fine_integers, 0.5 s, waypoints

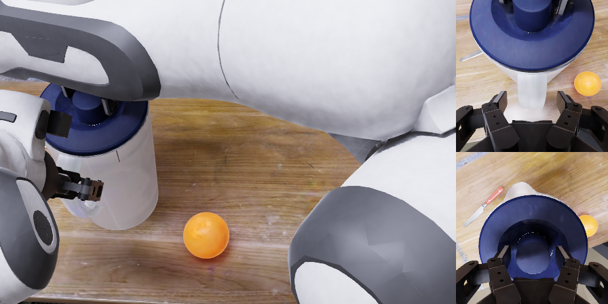R 491 191 288, 0 0 -100, -42 -91 0, 59. L 380 214 238, 46 -9 -88, -20 -98 0, 66. Camera 7 -21 885, 56 2 -83, 4 -100 0
49135,19126,28752,30674,-6747,49,5903,37984,21404,23779,29883,-2963,7448,6576

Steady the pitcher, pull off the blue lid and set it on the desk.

49056,19229,28486,30675,-6730,35,1411,37785,21406,23879,29879,-2961,7427,1126
